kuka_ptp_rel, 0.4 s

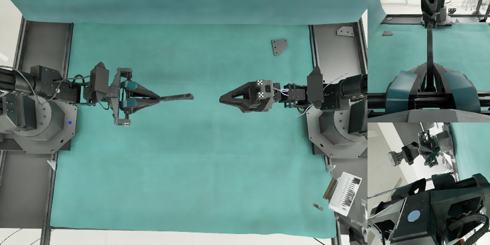R joints -13 -2 66 -16 -66 97, 37 -84 177, -2 100 -3, 1 -3 -100, 14. L joints 13 -10 69 17 -49 -9, 41 106 151, 1 -98 -19, -100 -1 1, 7. Camera -159 24 784, 21 0 -98, 1 -100 0

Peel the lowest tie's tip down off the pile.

R: PTP_REL {A1 0.41, A2 2.85, A3 -1.71, A4 0.81, A5 -1.37, A6 0.31}
R: GRIP(13.1)
L: PTP_REL {A1 0.09, A2 -0.31, A3 0.09, A4 0.18, A5 0.21, A6 -0.15}
L: GRIP(0.0)
